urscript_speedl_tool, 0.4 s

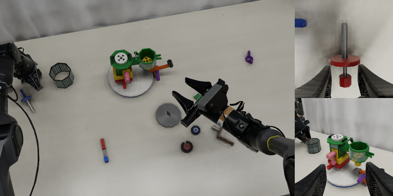R 98 801 398, -73 16 66, 67 0 74, 47. L -375 955 533, 4 96 29, -57 -22 79, 33. Camera 986, 0 91 42, 100 0 0

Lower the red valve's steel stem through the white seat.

speedl(in_tool([0.000, 0.000, 0.000, 0.00, 0.00, 0.00]), a=5) # right
rq_move(134) # right
speedl(in_tool([0.003, 0.000, 0.005, -0.01, 0.00, 0.00]), a=5) # left
rq_move(173) # left
